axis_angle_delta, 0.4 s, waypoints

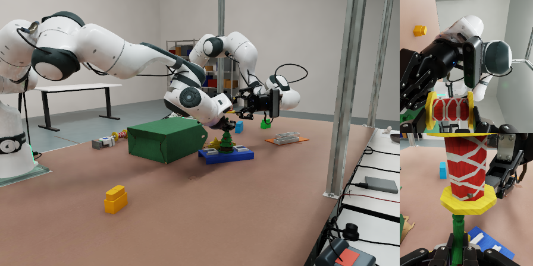R 538 93 132, -13 88 -46, 99 15 0, 14. L 556 118 232, -44 -90 0, -5 3 100, 60. Camera 1120 -907 397, -57 79 -24, 81 58 0

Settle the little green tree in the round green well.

right position: -0.1 0.4 -1.1; rotation: 0.29 0.93 -0.23 0.1; gripper: 0.0
left position: -0.8 0.1 1.6; rotation: 0.03 1.00 0.05 1.0; gripper: 2.0
